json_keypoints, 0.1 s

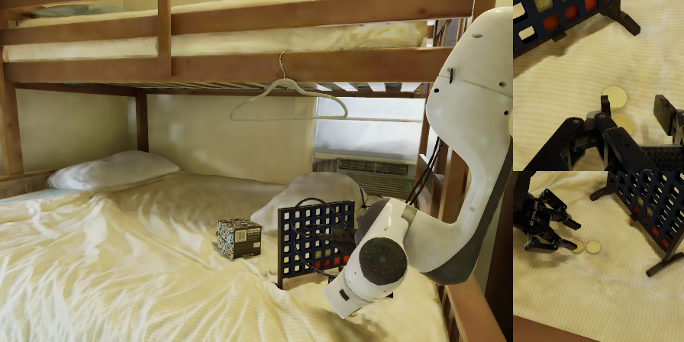R 522 -79 139, 43 -64 -63, -84 -54 -3, 48. Camera 189 596 572, 71 -68 -19, -69 -72 4
{"arm": {"points": [469.9, -1.8, 214.9, 550.2, -60.4, 139.6, 493.2, -97.1, 137.9]}}

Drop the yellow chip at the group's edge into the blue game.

{"arm": {"points": [474.3, -1.4, 201.8, 558.6, -59.0, 130.3, 505.3, -99.8, 131.9]}}
